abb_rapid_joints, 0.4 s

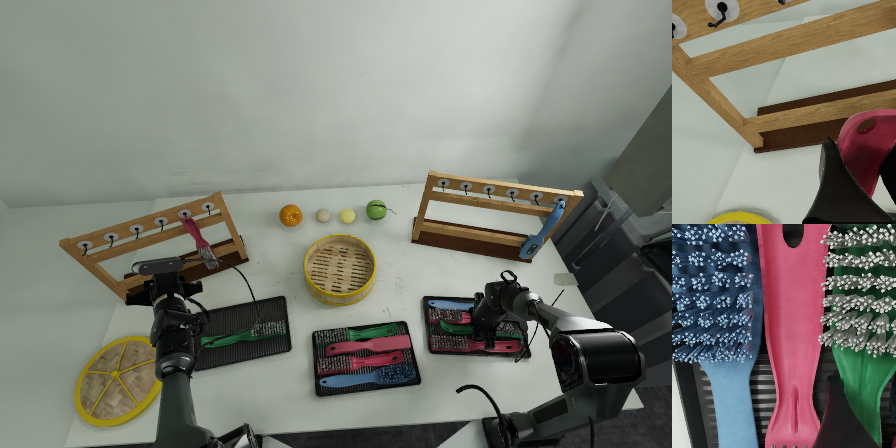R joints 0 95 -41 -4 41 100, 245 -307 24, 0 -4 -100, -99 12 -1, 29. L joints 22 68 -45 45 13 -26, 331 468 244, 73 48 -48, 34 -87 -36, 28. Camera -71 74 926, 62 -2 -79, -6 -100 -2
T_ROB_R: MoveAbsJ [0.0,94.5,-41.2,-3.9,41.2,100.3], vmax, fine, tool0;
T_ROB_R: g_MoveTo 28.6;
T_ROB_L: MoveAbsJ [22.5,67.7,-44.6,44.8,13.1,-26.3], vmax, fine, tool0;
T_ROB_L: g_MoveTo 27.7;

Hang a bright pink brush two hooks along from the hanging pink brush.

T_ROB_R: g_MoveTo 28.0;
T_ROB_L: MoveAbsJ [30.4,73.2,-48.2,51.9,-0.3,-47.1], vmax, fine, tool0;
T_ROB_L: g_MoveTo 12.1;
